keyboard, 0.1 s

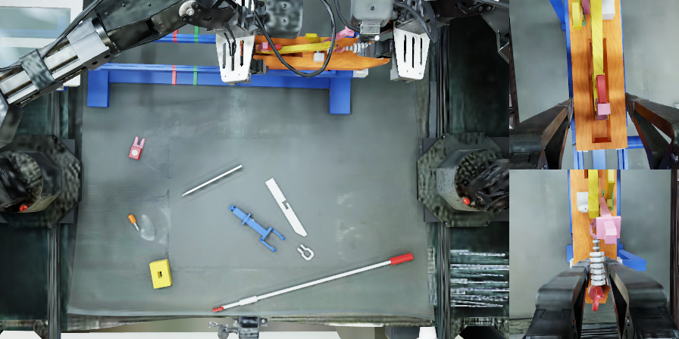R 178 606 211, -43 90 2, 4 0 100, 12. L 16 635 214, 50 87 -1, -3 0 -100, 52. Camera 839, 0 100 2, 100 0 0

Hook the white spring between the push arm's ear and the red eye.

R> a1 f1 x12 L> x41
